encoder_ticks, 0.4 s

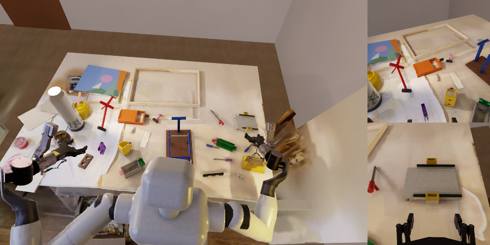R joints -1 35 23 -101 36 53 20, 511 -425 47, 85 17 -50, 9 -98 -19, 71. L joints 80 42 -111 -122 -64 52 -58, 261 441 267, 76 -29 -58, -37 -93 -3, 71. Camera -195 -36 1152, 57 1 -82, 6 -100 3
2037,2451,2306,895,2457,2650,2277,71,2960,2530,783,659,1317,2635,1390,71

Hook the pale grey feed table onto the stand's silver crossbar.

2065,2448,2277,922,2449,2638,2271,48,2960,2530,783,659,1317,2635,1390,71
